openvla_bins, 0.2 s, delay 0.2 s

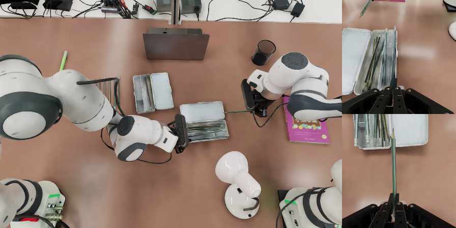R 363 -16 970, -3 40 91, -9 -91 40, 6. L 76 116 959, 65 23 72, 11 92 -39, 0. Camera 965, 1 -39 -92

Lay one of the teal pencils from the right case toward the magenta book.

137 130 138 128 129 128 1 128 128 128 128 128 128 1
